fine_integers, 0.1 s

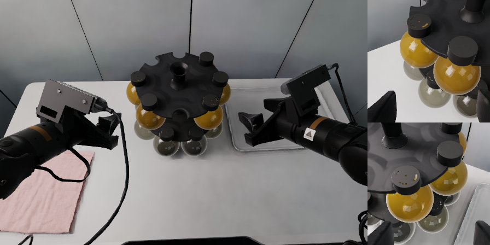R 286 -155 292, 73 39 -56, 48 -88 1, 63. L 283 169 297, 76 -37 -53, -44 -90 -1, 63. Camera 1 16 687, 55 -3 -84, -3 -100 2
28641,-15491,29166,-25080,-6556,-13415,6298,28251,16944,29706,25018,-5882,13961,6325

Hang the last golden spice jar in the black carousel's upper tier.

28029,-16455,29253,-25114,-6285,-13458,6442,27553,17515,29269,25166,-5762,13750,6384
